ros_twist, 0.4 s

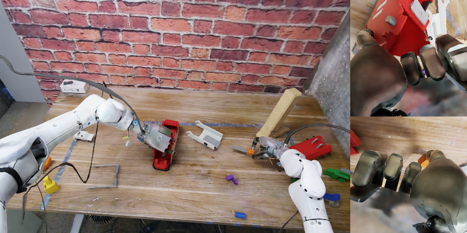R 610 -324 44, 16 41 -90, -93 36 0, 20, tips 2 -146 243, 2 -174 245, 12 -136 156, 36 -137 150, 50 -146 133. L 589 66 80, 49 -7 -87, -13 -99 0, 73, tips -49 131 231, -50 220 227, -16 150 130, 6 152 125, 21 163 111. Camera 35 -25 880, 68 4 -74, 7 -100 0

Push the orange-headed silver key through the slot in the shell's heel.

right_twist: {linear: {x: 0.014, y: 0.136, z: 0.088}, angular: {x: 0.22, y: 0.31, z: 0.33}}
right_gripper: {position: 0.000}
right_thumb: {thumb_x: 0.000, thumb_y: 0.000, thumb_z: 0.000}
right_index: {index_x: 0.000, index_y: 0.000, index_z: 0.000}
right_middle: {middle_x: 0.000, middle_y: 0.000, middle_z: 0.000}
right_ring: {ring_x: 0.000, ring_y: 0.000, ring_z: 0.000}
right_little: {little_x: 0.000, little_y: 0.000, little_z: 0.000}
left_twist: {linear: {x: 0.000, y: 0.000, z: 0.000}, angular: {x: 0.00, y: 0.00, z: 0.00}}
left_gripper: {position: 0.030}
left_thumb: {thumb_x: 0.000, thumb_y: 0.000, thumb_z: 0.000}
left_index: {index_x: 0.000, index_y: 0.000, index_z: 0.000}
left_middle: {middle_x: 0.000, middle_y: 0.000, middle_z: 0.000}
left_ring: {ring_x: 0.000, ring_y: 0.000, ring_z: 0.000}
left_little: {little_x: 0.000, little_y: 0.000, little_z: 0.000}
